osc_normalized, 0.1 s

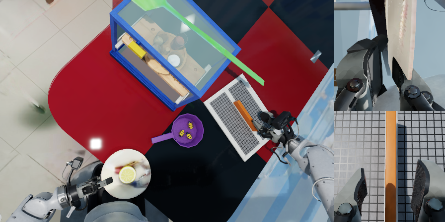R 348 -558 90, 64 46 -61, 58 -81 0, 44. L 123 33 2, 30 -95 -1, 0 -1 100, 4. Camera 297 3 846, 10 -22 -97, -2 -97 22

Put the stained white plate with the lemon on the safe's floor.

[0.000, 0.000, 0.000, 0.000, 0.000, 0.000, 0.28, 0.001, 0.003, 0.024, 0.000, 0.000, 0.000, 1.00]
